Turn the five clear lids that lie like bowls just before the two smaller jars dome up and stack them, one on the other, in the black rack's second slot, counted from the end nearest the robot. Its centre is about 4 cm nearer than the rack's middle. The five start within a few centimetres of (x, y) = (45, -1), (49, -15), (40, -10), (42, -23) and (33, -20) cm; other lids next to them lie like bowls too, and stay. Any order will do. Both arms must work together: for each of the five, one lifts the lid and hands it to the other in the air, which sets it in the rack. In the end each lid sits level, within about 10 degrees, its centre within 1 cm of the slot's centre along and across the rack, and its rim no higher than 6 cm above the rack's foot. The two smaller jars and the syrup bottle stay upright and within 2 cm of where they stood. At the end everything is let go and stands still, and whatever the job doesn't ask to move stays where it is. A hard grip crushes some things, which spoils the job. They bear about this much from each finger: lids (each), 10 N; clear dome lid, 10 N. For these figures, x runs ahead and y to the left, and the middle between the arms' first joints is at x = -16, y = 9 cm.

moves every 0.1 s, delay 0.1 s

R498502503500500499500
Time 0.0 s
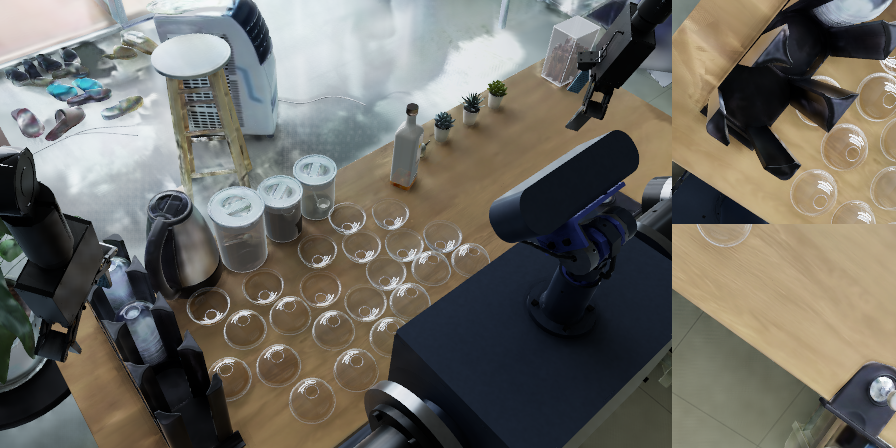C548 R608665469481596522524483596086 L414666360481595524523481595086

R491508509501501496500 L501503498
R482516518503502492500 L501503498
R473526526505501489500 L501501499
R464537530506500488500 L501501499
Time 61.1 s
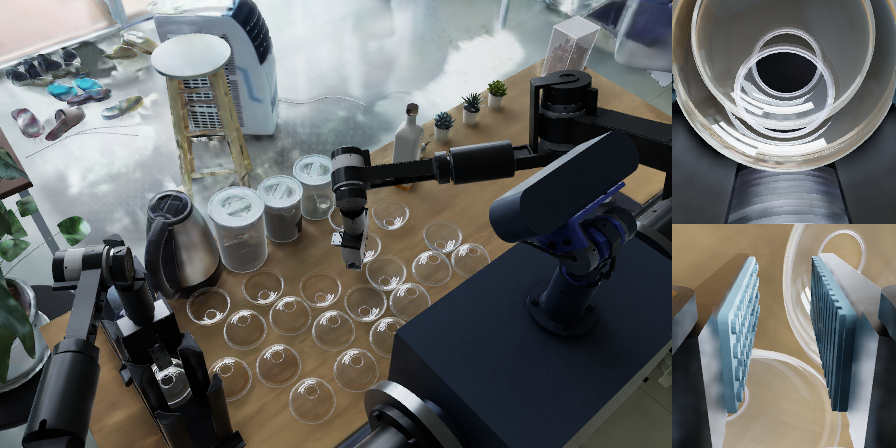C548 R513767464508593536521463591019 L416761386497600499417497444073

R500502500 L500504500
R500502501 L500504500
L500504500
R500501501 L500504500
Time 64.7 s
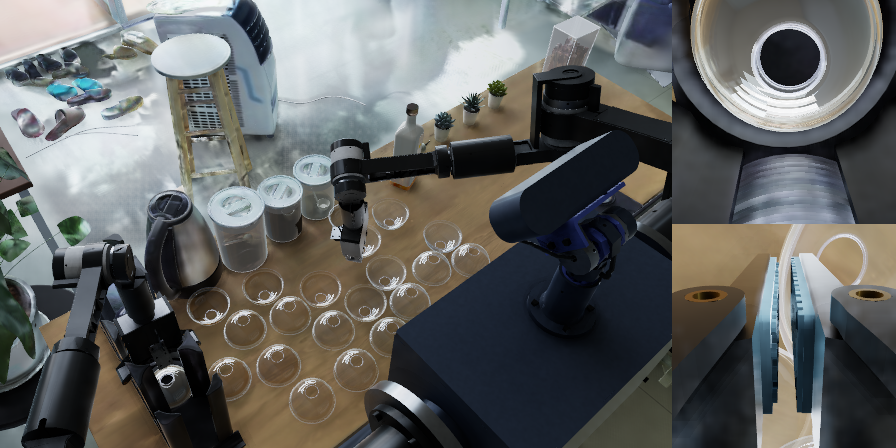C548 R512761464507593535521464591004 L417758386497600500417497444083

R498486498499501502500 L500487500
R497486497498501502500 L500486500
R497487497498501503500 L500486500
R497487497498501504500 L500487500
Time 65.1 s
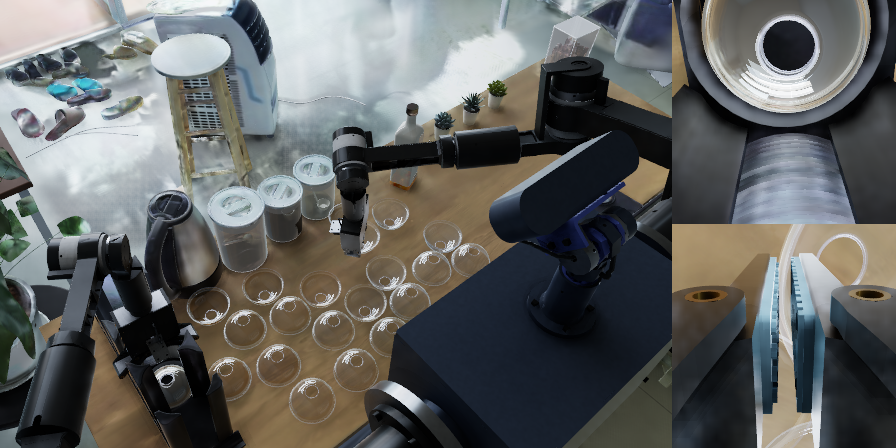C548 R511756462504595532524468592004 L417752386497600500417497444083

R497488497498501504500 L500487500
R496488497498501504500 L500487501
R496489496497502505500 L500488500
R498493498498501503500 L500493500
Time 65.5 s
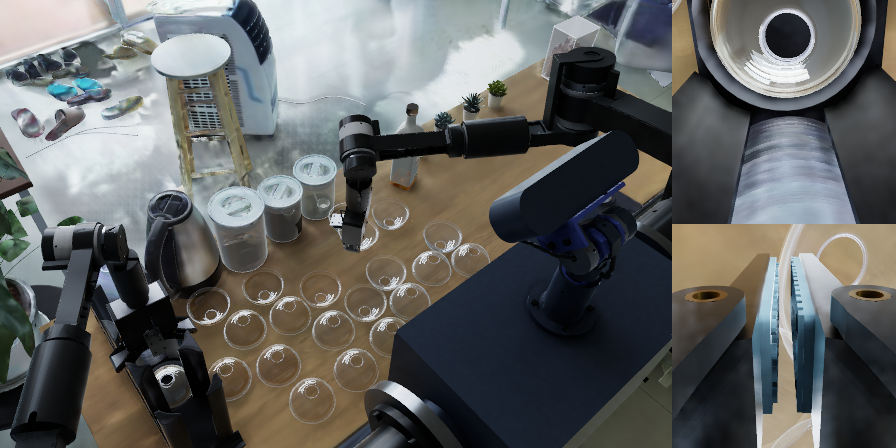C548 R509751460499596529527472592004 L417747387497600500417497444083

R500498500 L500498500
hold
hold
R497495498498501503500 L500494500
R495490495496502506500 L500488500
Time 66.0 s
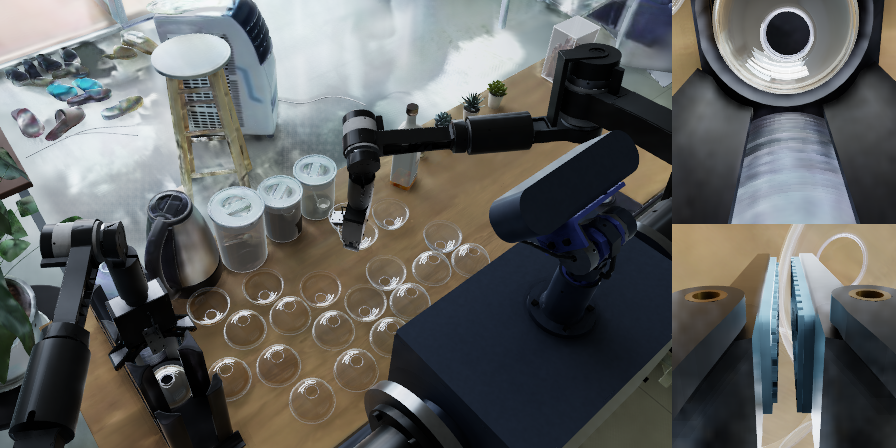C548 R509750460497596528528474593004 L417746387497600500417497444083

R495488495496503507500 L500485500
R495489495496502506500 L500486500
R495489495495502506500 L500486500
R494489494495503507500 L500486500
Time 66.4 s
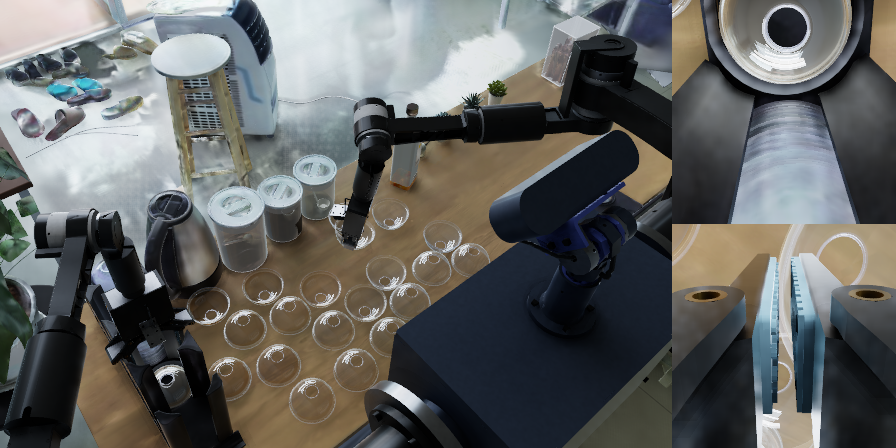C548 R506745457488597521533483593004 L417740387497600500417497444083

R494489494495503508500 L500486501
R494490494495502507500 L501486501
R495490495495502507500 L501486500
R494490493495503507500 L500486500
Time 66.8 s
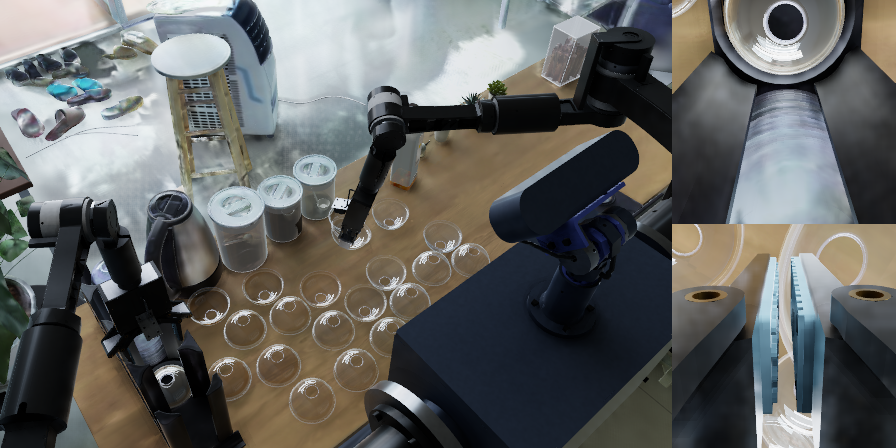C548 R503741454477596514538495592004 L417733387497600500417497444083

R494490494494503507500 L500486501
R493490493494502506500 L501486501
R493491493494502506500 L502486501
R493491492494502507500 L502485501
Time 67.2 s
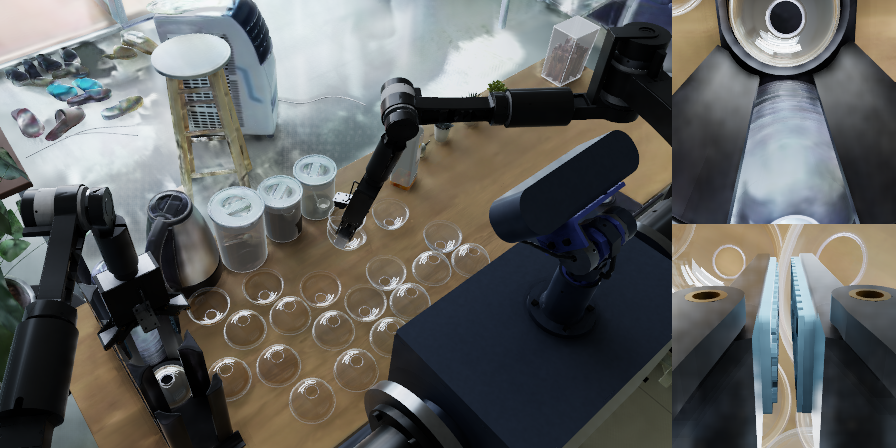C548 R501737451470595508541506591004 L417728387497600500417497444083

R494491493494503507500 L502485501
R494491493494503506500 L501486501
R493491493494502506500 L502487502
R492491493494502506500 L504487503501499499500
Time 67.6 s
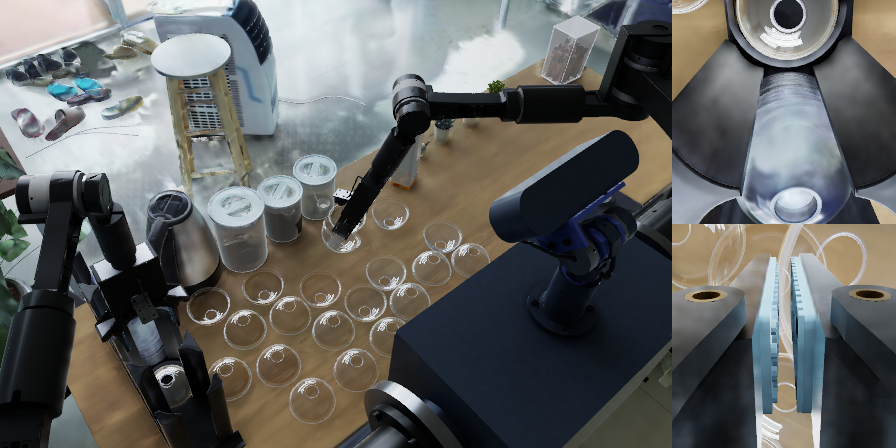C548 R498733448461592501543518589004 L418722387497600500417497444083

R493491492494502506500 L504486503
R493492492494502506500 L503487503501499499500
R493492493493502506500 L505488504501497498500
R493492492493502506500 L507488505502496497500
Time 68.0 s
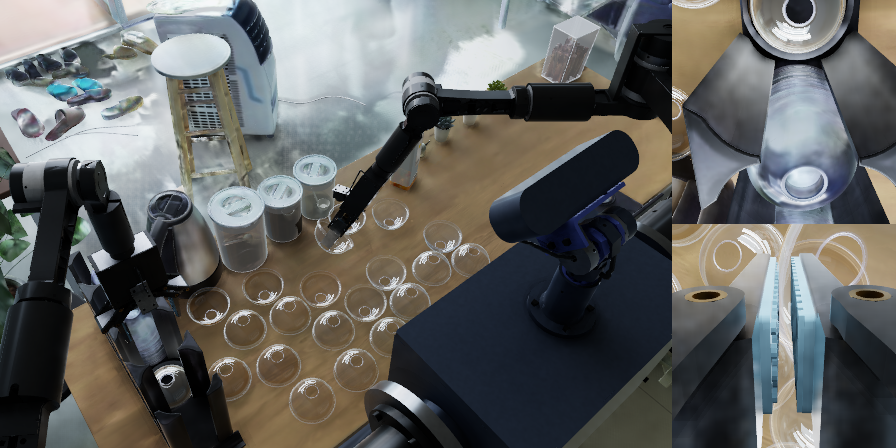C548 R494729445452588494543530585004 L420717389499600501419500442083

R493492492493502506500 L507488505502496496500
R492492492493502505500 L506489505502496496500
R492493492493502505500 L508490506503495496500
R492492491493502506500 L509491507504493494500
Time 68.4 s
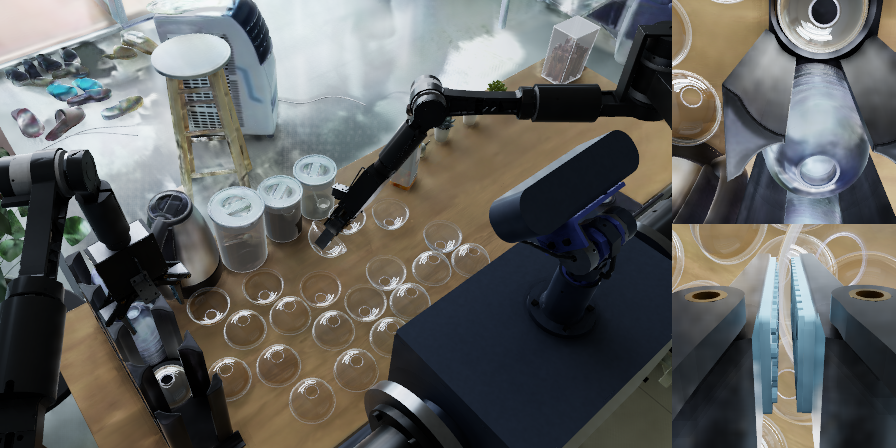C548 R490725441444581486542543580004 L424712391506600505424508435083

R493493492493502505500 L508492507504493494500
R493493493493502505500 L509494508504492493500
R493492492493502505500 L511495509504490491500
R494493493494501504500 L509496508503491492500
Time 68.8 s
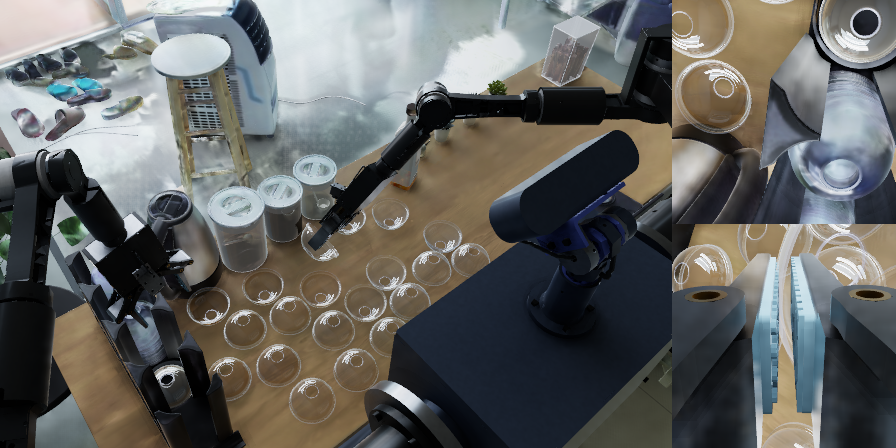C548 R488722438438576480541553574004 L427709394515598512433519428083

R493494493494501504500 L509497508503492492500
R492493492493501505500 L511497508504491490500
R492492492492501505500 L511498508504490490500
R493492492492502505500 L511498509503490490500
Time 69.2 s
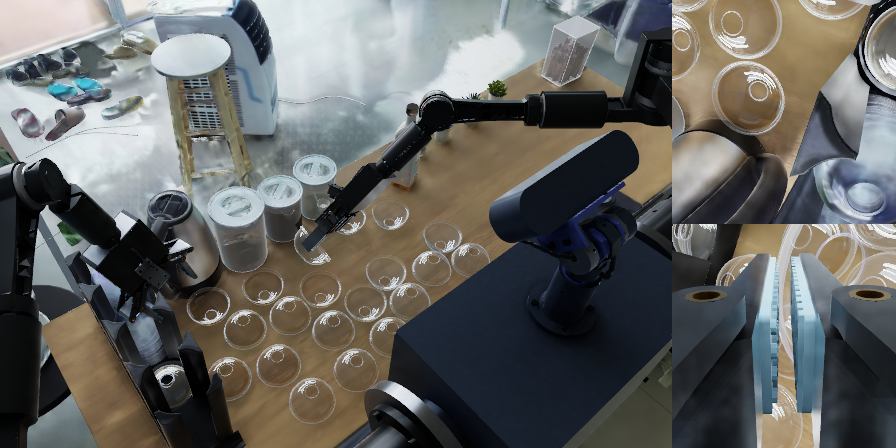C548 R484718434432568473537564567004 L432708398527594520449532420083

R492493491492502505500 L511499509503491489500
R492493492492501505500 L512500509502491489500
R492493492492501504500 L511500508502491489500
R493493491492501504500 L512500509502491489500
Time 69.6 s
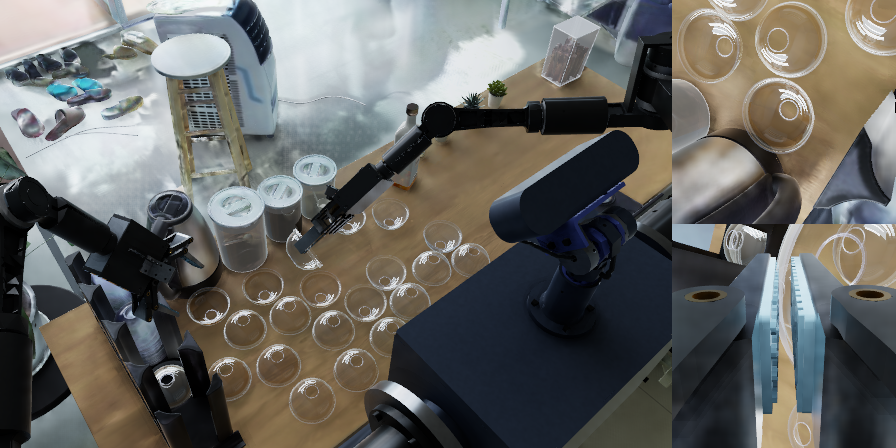C548 R481715430428560467533573560004 L437707402538589527464541416083

R493492491493500505500 L511500509501491489500
R492492492492501504500 L511501508501491489500
R492492492491501504500 L512501508501491488500
R492492492492500504500 L512501508501492488500
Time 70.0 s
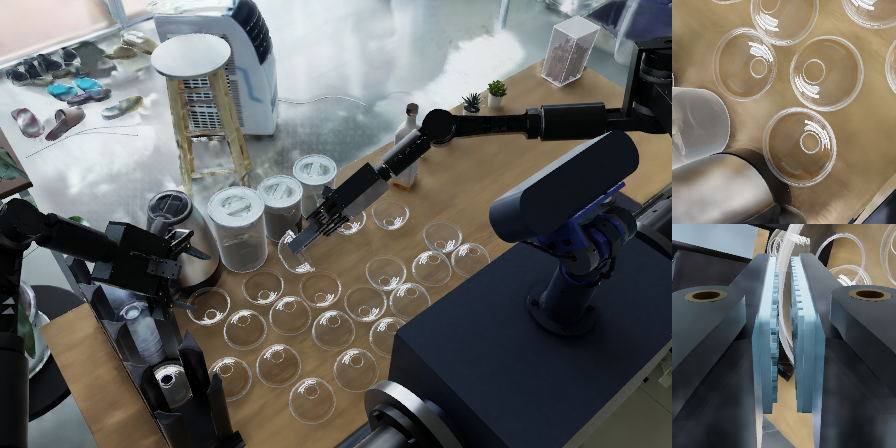C548 R478711427423550461528582550004 L442708406549580535486547413083

R494495493494500503500 L509501506501494491500
R494494493494500503500 L509501506500494490500
R493493493493500503500 L511501507500493488500
R492493493494500503500 L512502507500492488500
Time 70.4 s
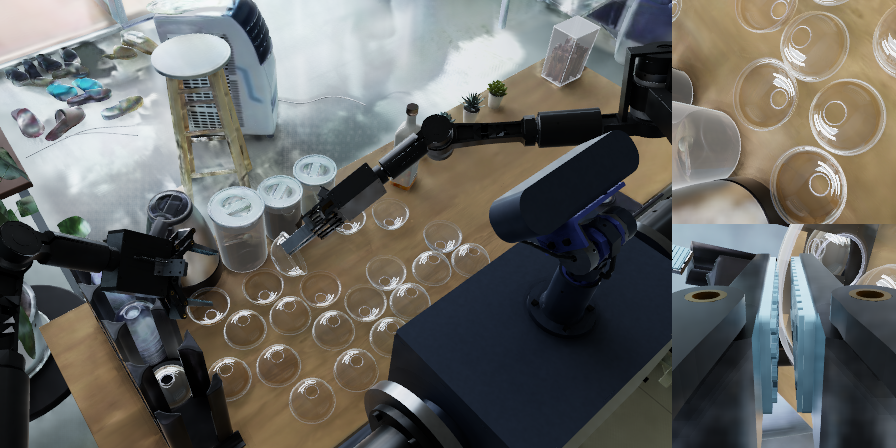C548 R475708424421543456524587542004 L447708408558571541502549413083

R493493493495500502500 L511502507500493488500
R494494493496500502500 L511502506500493487500
R494494494497500502500 L511501505499493487500
R495495495497500501500 L508501505499494487500
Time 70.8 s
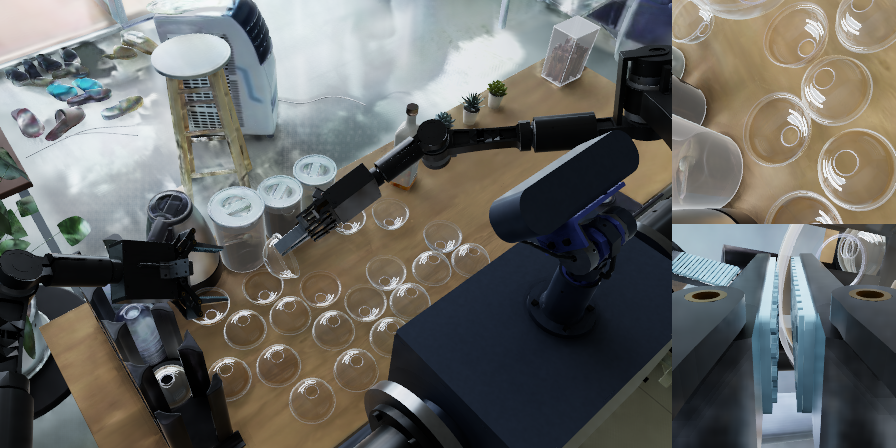C548 R472706422420538454521590538004 L451709411565561546518546413083

R495495496498500501500 L508501505499494486500
R496496496498500501500 L507501504498494486500
R496496496 L507501503498495487500
R497496497 L506501503498496487500
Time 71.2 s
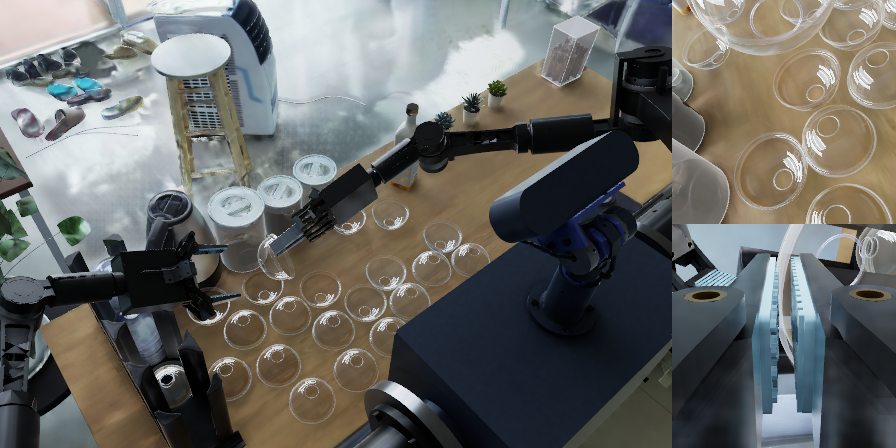C548 R471704420419536453520591535004 L454709412572548550533539414083

R497496497499500501500 L505501503498496486500
R497497497 L506501502498496486500
R497498497 L506501502498496486500
R497497498499500500500 L505500502498496485500
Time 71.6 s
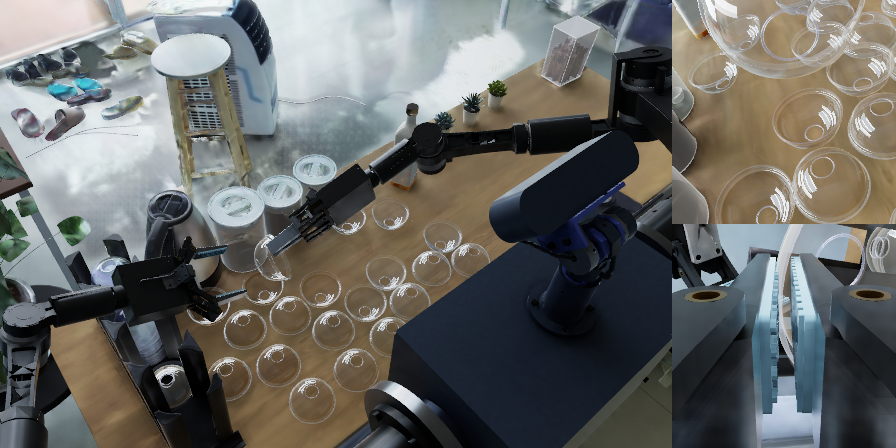C548 R469703419419535453519592534004 L455709414577535554546529416083

R498497498 L504500502497496485500
R498498498 L503500501498498488500
R498498498 L503500501498499489500
R499498498 L504500501498498488500
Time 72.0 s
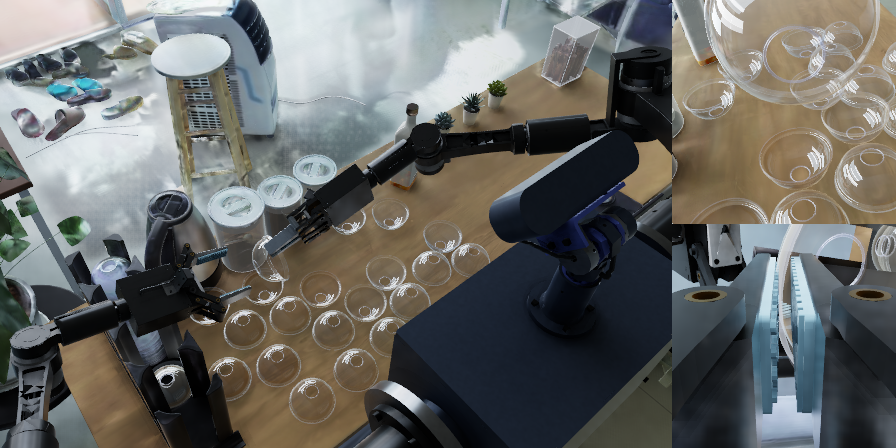C548 R469702418419534452520592533004 L457709414580522556553516417083

R499499499499500501500 L504500501498498490500
R498499499 L502501501499499494500
R498498499 L502501501499500496500
R499499499 L503500501499500497500
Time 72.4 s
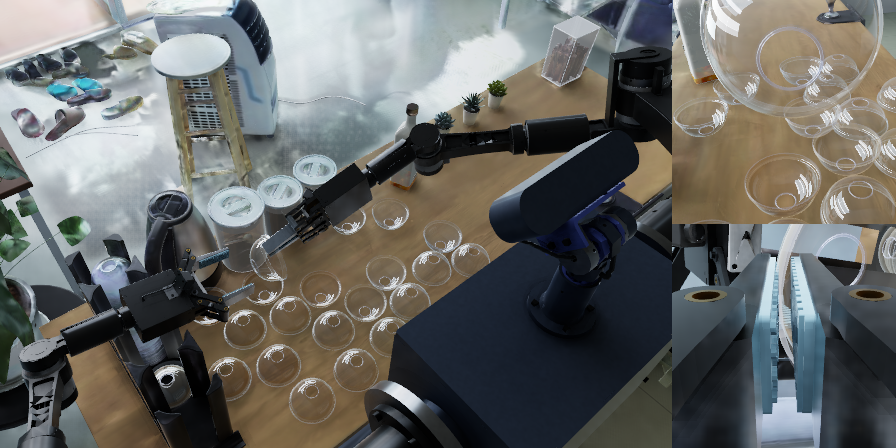C548 R468701418419533452518593533004 L458710415581514557556509418083

R499498499 L503500501500500497500
R499498498 L502500501500500497500
R498499499 L503500501499500496500
R498499499 L503500501499500496500
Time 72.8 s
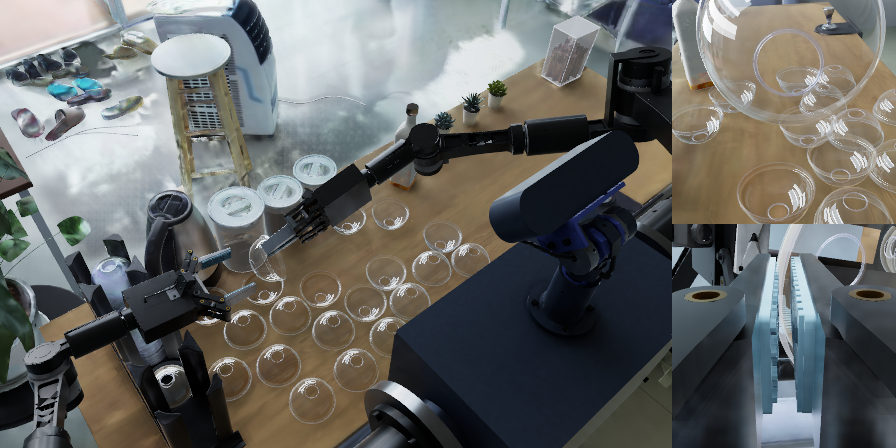C548 R467701417419533452519593533004 L459709415582510557557505418083

R499498498 L503501501499500497500
R499498499499500500500 L503501501500500497500
R499499499 L502500500500500497500
R499499498 L502500500499500497500
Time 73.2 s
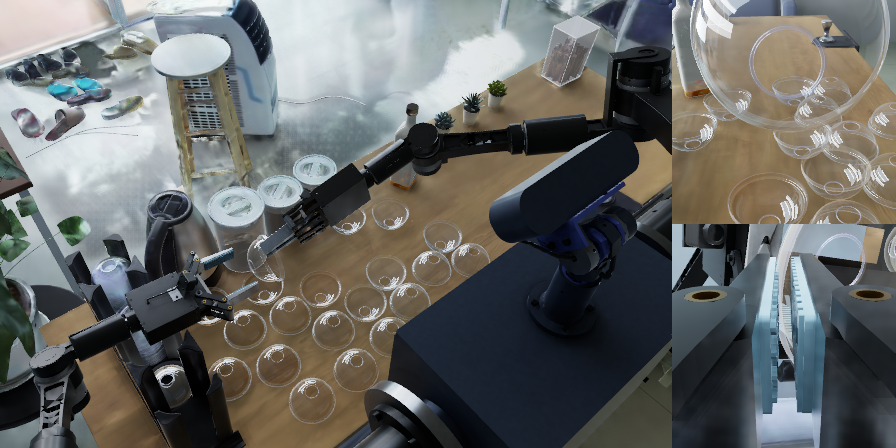C548 R467700417419533452519593532004 L460710415582507557557502418083

hold
hold
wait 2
L502500502
L504501503
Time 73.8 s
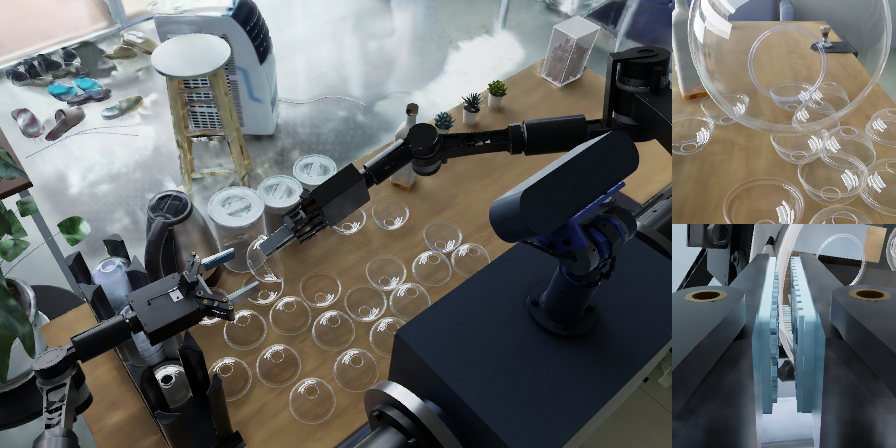C548 R467700417419533452519593532004 L460710416582507557557501418083

L505501503
L504500502
L503500502
L503500502
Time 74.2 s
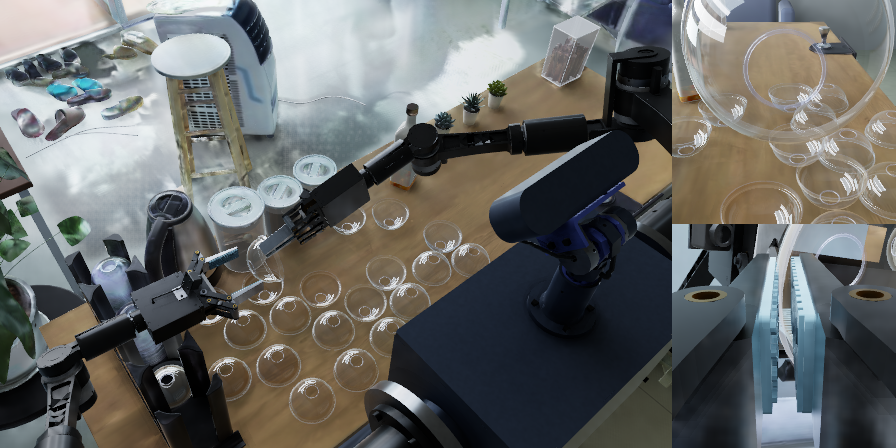C548 R467700417419533452519593532004 L462710416582506557557501418083

L503501502
L503501502
L502500501
L502500501
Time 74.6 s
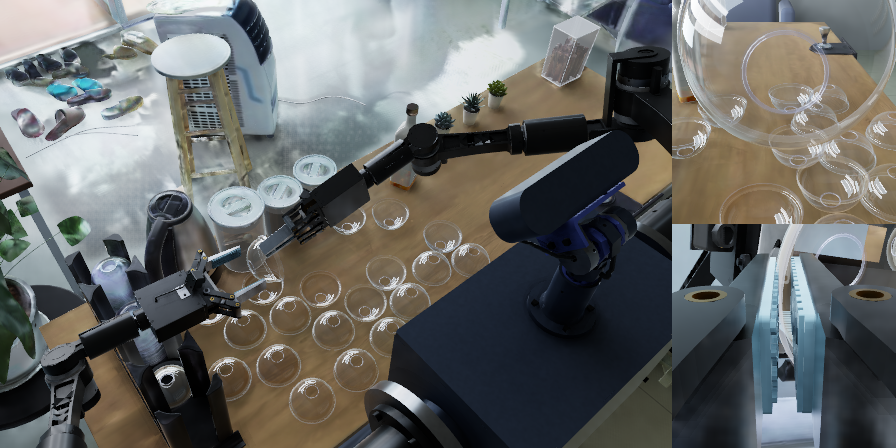C548 R467700417419533452519593532004 L463710417582506557557501418083

L502500502
L502500502
L502500501
L502501501
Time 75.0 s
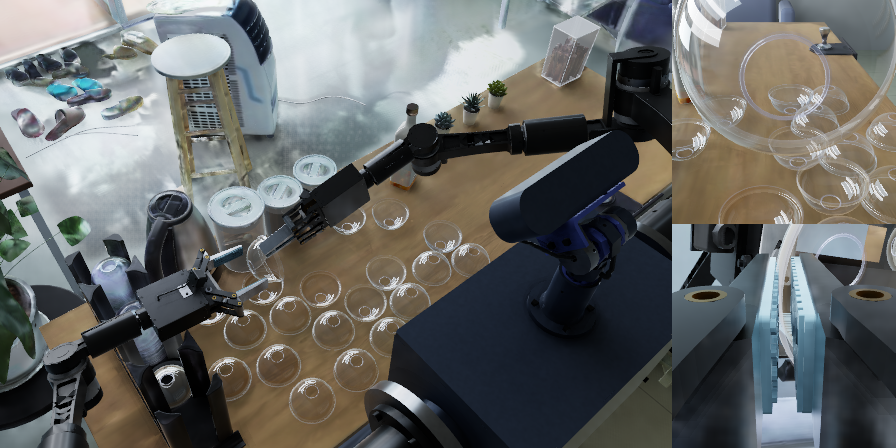C548 R467700417419533452519593532004 L464710418582506557557501418083

L502500501
L502500502
L502500502
L502501501
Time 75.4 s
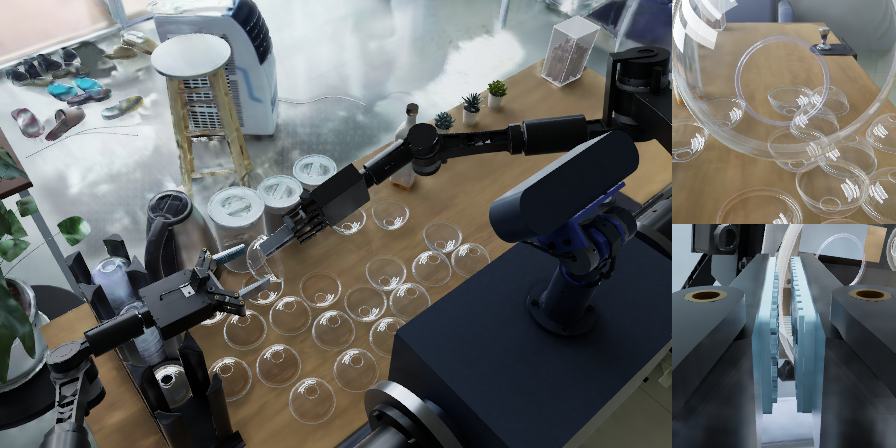C548 R467700417419533452519593532004 L465710418582506557557501418083

L502500501
L502500501
hold
hold
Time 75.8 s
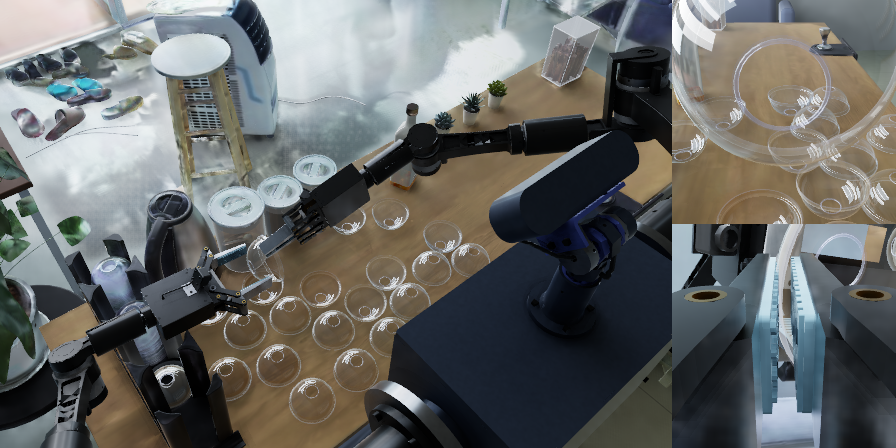C548 R467700417419533452519593532004 L465710418582506557557501418083

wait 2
L500500501500500500491
L500500501500500500491
L500500500500500500493
hold
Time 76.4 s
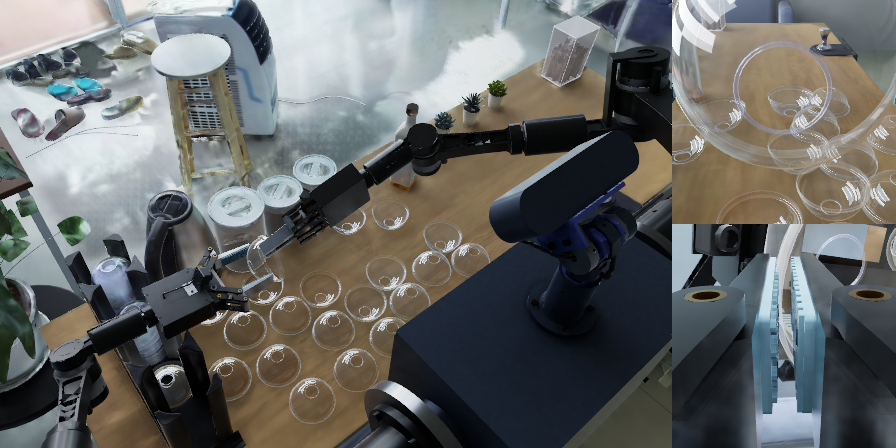C548 R467700417419533452519593532004 L466710419582506557557501418074

hold
hold
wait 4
R500500501500500500540
R501500501500500501540
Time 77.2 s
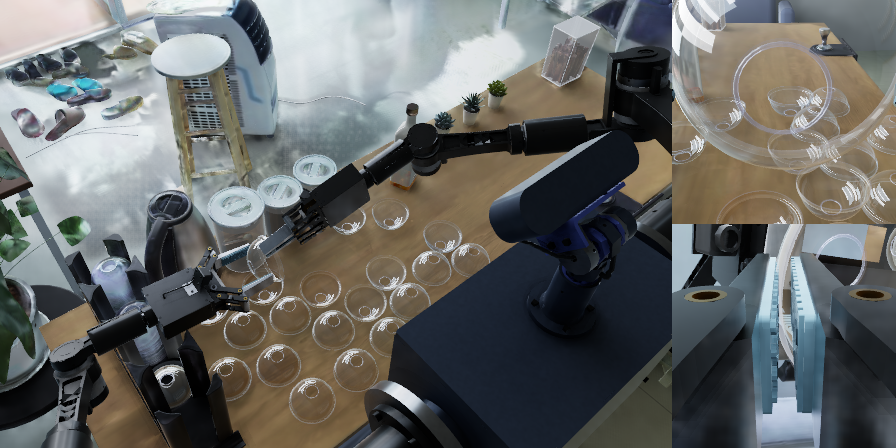C548 R467700417419533452518593532023 L466710419582506557557501418075

R505497503500500500540 L497499498
R508494505499500500540 L493499496
R509495508501500500539 L491499496500500501500
R509498510502500500528 L491498495500500502500
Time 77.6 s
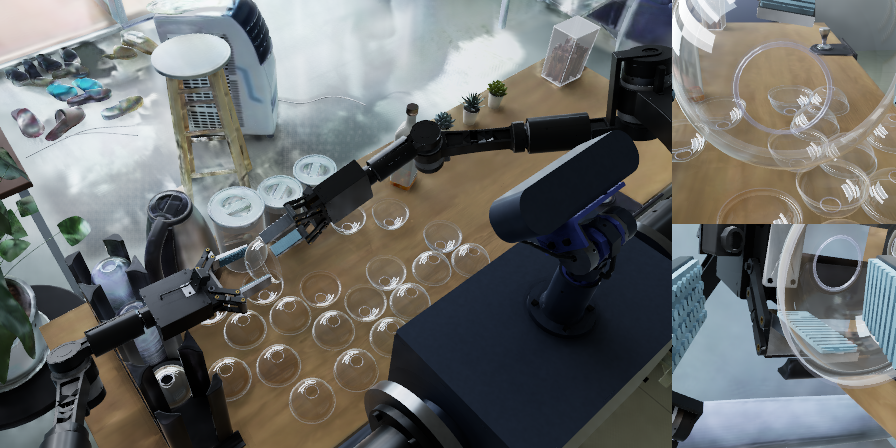C548 R469698419419533452519593532071 L464710418582507557557501418075

R509500511503500500513 L490498495501500504500
R509501512503500500500 L490498495501501505500
R509502512503499500500 L491498495501501504500
R509502512503500500500 L492498496501500504500
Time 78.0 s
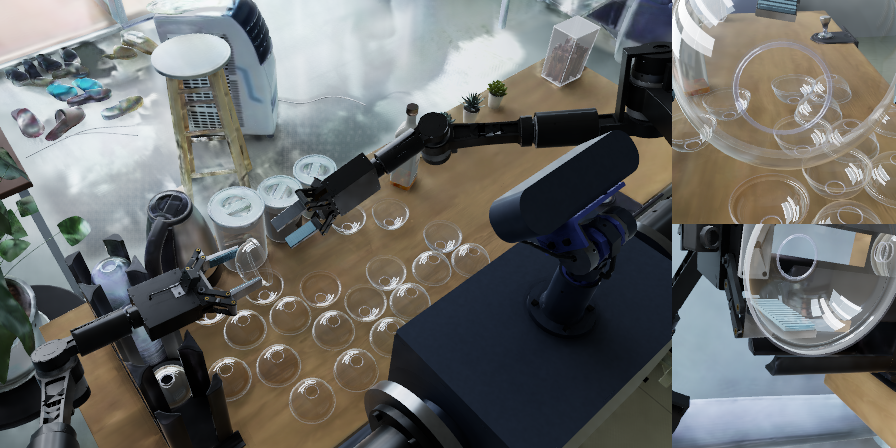C548 R473699423419535453519591536083 L459709415582511556556505417075

R508503511504500500500 L491499496501500506500
R508505512505499500500 L491499495502501508500
R507505512506499500500 L490499495502501509500
R507504512506500500500 L490498495501501509500
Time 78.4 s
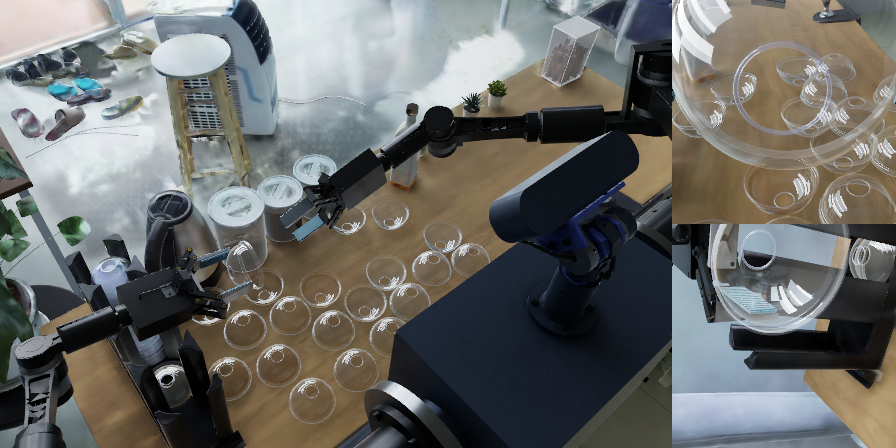C548 R476701428419539455519588543083 L456708413581519555554513417075

R507505511506500500500 L491498495502501510500
R507506511507499500500 L491499495502502511500
R506505510507499499500 L491499496502502510500
R506505511508499499500 L491498496502502511500
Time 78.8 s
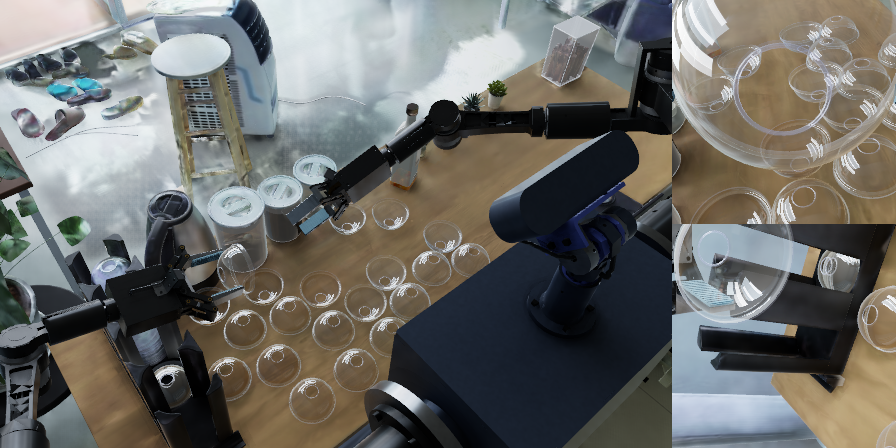C548 R479703432420543458520584550083 L452708412579528554550522416075

R506506511509498500500 L491499495502503512500
R506507511510498499500 L491499495502503512500
R506507512510499499500 L491499495502503512500
R506506512510498499500 L491498494502504512500
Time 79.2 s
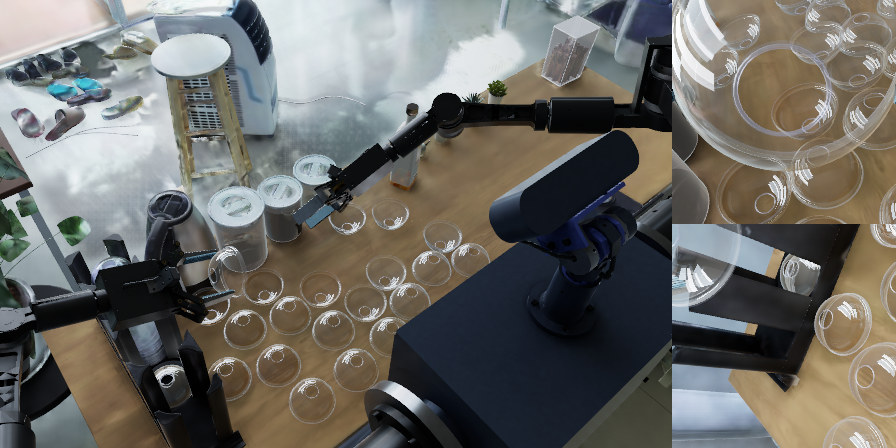C548 R481706437422550463520576562083 L449707410575540552541533415075

R506507512509498499500 L491498494502504512500
R506507511509498499500 L491499495502504512500
R506507511510497498500 L490499495501505512500
R506507510510497498500 L491499495501505512500
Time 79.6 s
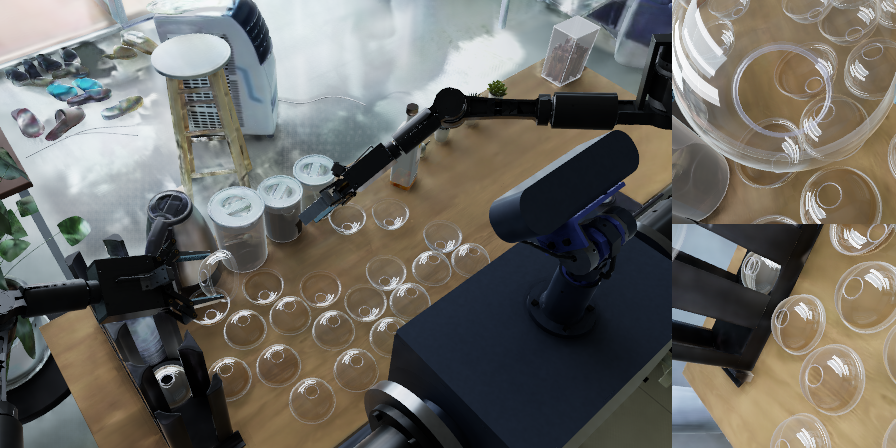C548 R484709441424557468519566572083 L445707407570552549529541414075

R505507510509498499500 L491499495501505512500
R505508511509497499500 L491499494501505512500
R506508511510497498500 L491499494501505511500
R506507510509497498500 L491499495501506511500
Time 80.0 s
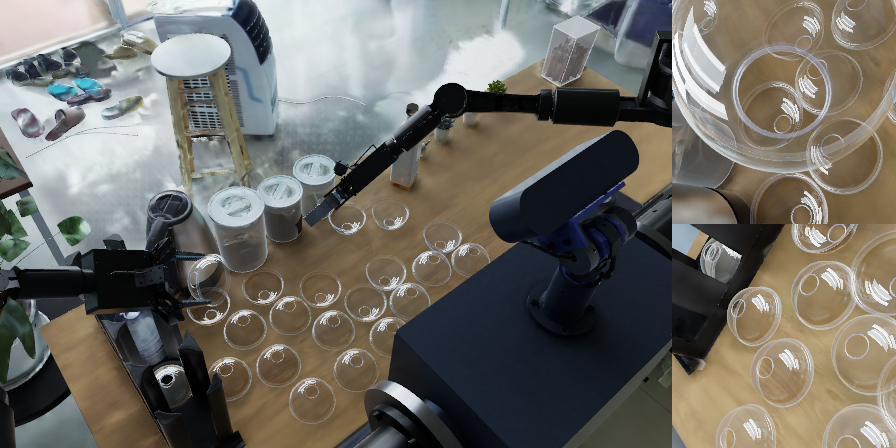C548 R486712446427563474518555582083 L441706405564563544515546413075

R505507510509497498500 L491499495501506511500
R505508510509497497500 L492499494501506511500
R505508511509496498500 L492500494500506511500
R505508510509496498500 L491500494500507511500
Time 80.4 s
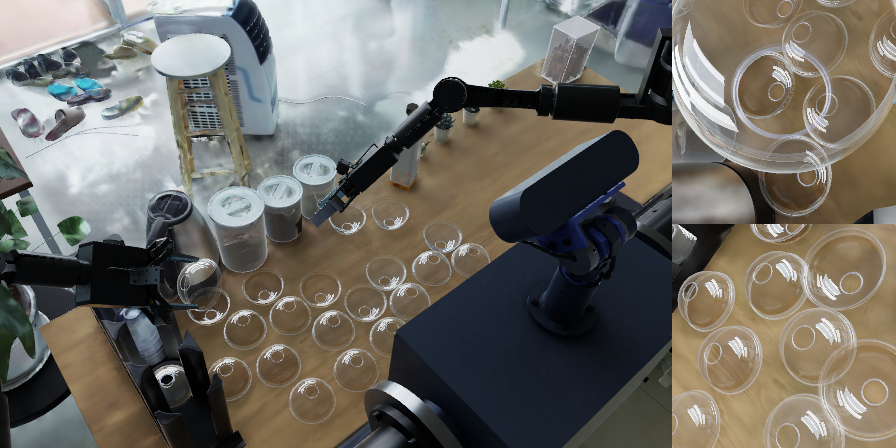C548 R489716450430568479515543589083 L437706403556572540500548412075

R506509510509497497500 L491499494500507511500
R505508510509496497500 L491499495500507510500
R505508510508496497500 L492500495500507510500
R505508510508496497500 L492500494499507511500
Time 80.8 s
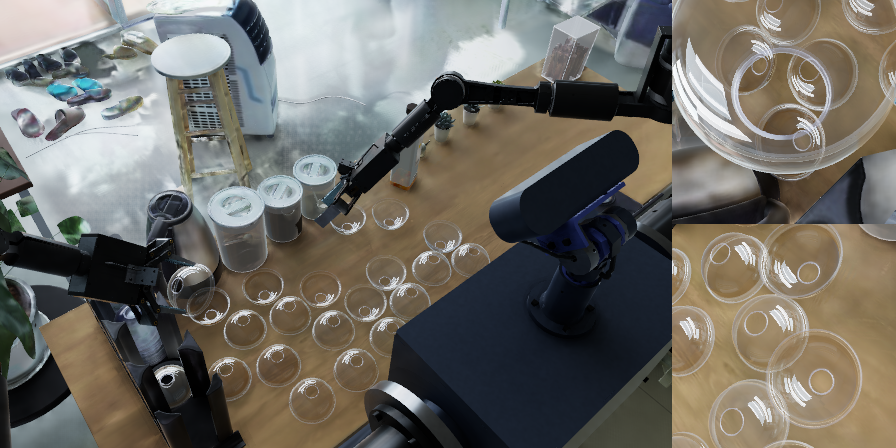C548 R491719455434574484513531594083 L433706400548581535483547413075

R505508509508496497500 L491500494499507511500
R505509510508496497500 L492501494499508510500
R505509510509496497500 L492501494498508510500
R505509509508496497500 L492500494498508509500
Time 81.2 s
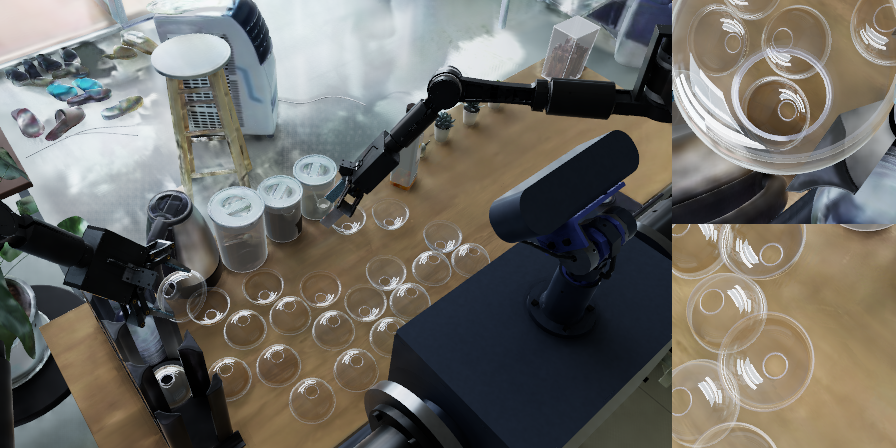C548 R493723459439578491509519598083 L430707398539588528467541415075

R505509509508495497500 L492501494499508509500
R505509509508495496500 L492502494498508510500
R505509509508496496500 L492501494498508510500
R504509509508495496500 L493501494498509509500
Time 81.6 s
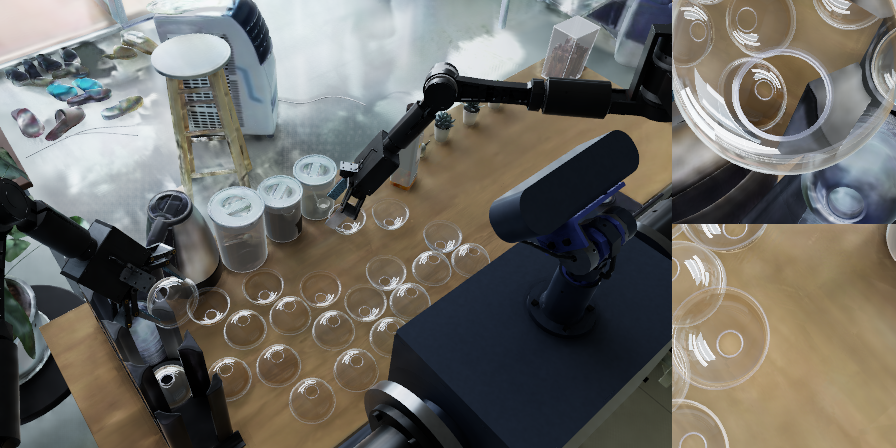C548 R495727463444582496503507600083 L427707395529593522451534419075

R504509509508495496500 L493502494497509509500
R505509509507495496500 L494502495497508508500
R505509509507495496500 L495501496497508508500
R505510509507495495500 L495501496496509509500
